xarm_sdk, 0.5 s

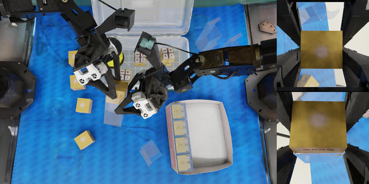R -66 48 201, -32 82 -47, 70 -13 -70, 50. L -33 67 230, -68 -45 -58, -69 13 71, 39. Camera -138 10 678, 20 0 -98, 1 -100 0
right.set_servo_cartesian([-65.8, 47.8, 201.1, -123.6, -32.4, 40.8])
right.set_gripper_position(687)
left.set_servo_cartesian([-33.0, 66.9, 229.6, 128.9, -23.4, -74.5])
left.set_gripper_position(527)

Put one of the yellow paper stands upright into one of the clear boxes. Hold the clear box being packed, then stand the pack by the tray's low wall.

right.set_servo_cartesian([-65.4, 47.6, 200.5, -123.6, -32.3, 40.8])
right.set_gripper_position(539)
left.set_servo_cartesian([-35.8, 67.6, 230.5, 129.0, -23.7, -74.5])
left.set_gripper_position(377)
